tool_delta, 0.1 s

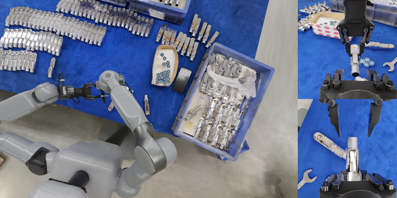R -195 933 96, -9 100 -2, -16 1 99, 28. L -279 893 85, 76 64 13, 16 0 -99, 56. Camera 1053, 0 100 4, 100 0 0

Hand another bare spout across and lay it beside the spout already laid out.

R500500500500500500472 L501502519500500500501
